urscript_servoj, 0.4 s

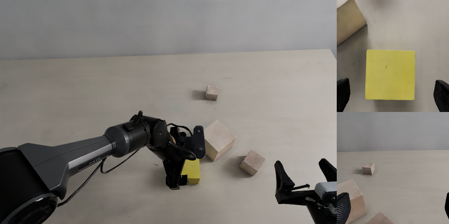R joints 5 1 -2 -4 19 3, 178 -297 205, 97 4 -23, 4 -100 -2, 100. L joints -50 111 -68 -29 40 67, 228 -42 88, -3 -39 -92, -100 5 2, 91. Camera 5 9 726, 53 -2 -85, -3 -100 0
servoj([0.0936, 0.0203, -0.0295, -0.0648, 0.3325, 0.0581]) # right
rq_move(0) # right
servoj([-0.8745, 1.9437, -1.1873, -0.5146, 0.7058, 1.1753]) # left
rq_move(21) # left

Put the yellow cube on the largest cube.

servoj([-0.9092, 2.0697, -1.1613, -0.6293, 0.5505, 1.2933]) # left
rq_move(27) # left
